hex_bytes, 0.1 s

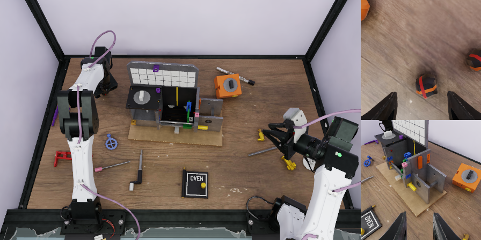R 268 712 392, -66 37 65, 70 0 71, 23. L -321 949 705, -20 95 25, 80 1 60, 48. Camera 979, 1 86 51, 100 -1 0

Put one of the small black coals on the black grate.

800800800800800800C4F7FE801823800800800804
